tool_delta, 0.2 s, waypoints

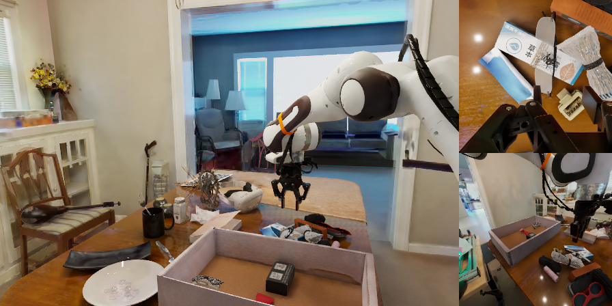R 219 408 1071, 2 100 1, 89 -1 -45, 48. Camera 539, 0 19 98, 100 1 0

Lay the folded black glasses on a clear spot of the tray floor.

R513497513501498500499
